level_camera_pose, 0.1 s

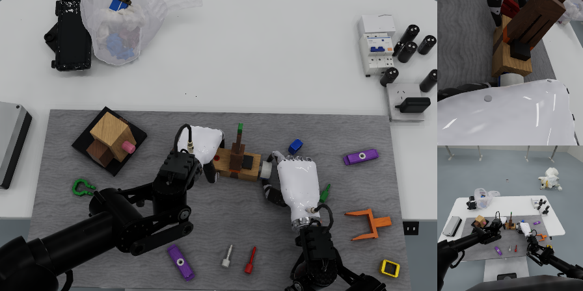R 106 925 298, -68 56 47, 19 -49 85, 37, tips -56 110 186, -62 171 204, -63 120 151, -83 124 141, -103 129 132. L 3 907 318, 49 87 -7, 14 0 99, 50, tips 36 105 188, 38 188 198, 43 127 147, 64 131 139, 85 135 132. Camera 977, 0 93 36, 100 0 0
R526731324432556547519451585037t500500500i500500500m500500500r500500500l500500500 L501727330549587493514500599050t500500500i500500500m500500500r500500500l500500500

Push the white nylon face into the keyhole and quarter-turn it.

R527731324431556546518452586000 L501727330549587493515500599001
